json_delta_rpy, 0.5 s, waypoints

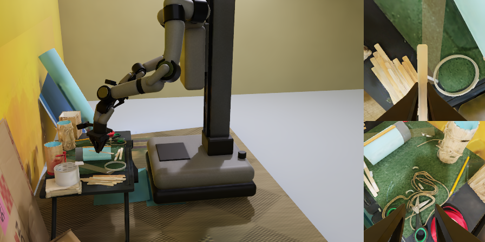R 421 -178 179, 55 53 -65, 70 -71 1, 34. L 472 200 106, 12 -6 -99, -58 -82 -2, 10. Base. Camera 372 1827 820, -15 -93 -34, -99 16 0

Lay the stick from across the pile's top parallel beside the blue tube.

{"right": {"position": {"x": 0.1, "y": -0.1, "z": 0.0}, "rotation": {"roll": 0.0, "pitch": 0.0, "yaw": -0.1}}, "left": {"position": {"x": 45.5, "y": -158.4, "z": -6.2}, "rotation": {"roll": -2.1, "pitch": -2.0, "yaw": 30.8}, "grip": 0.07}, "base": {"forward": -0.1, "left": 0.0, "turn_left": 0.0}}
